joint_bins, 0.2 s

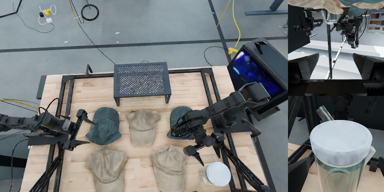R joints 13 89 46 -67 -70 -112, -201 -306 150, -89 -32 -31, -34 94 1, 80. L joints -8 2 1 1 9 -1, -59 224 183, -28 -96 -1, 96 -28 1, 80. Camera -257 -8 940, 44 -2 -90, -6 -100 0

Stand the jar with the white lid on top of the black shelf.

136 128 125 143 127 140 255 128 128 128 128 128 128 255
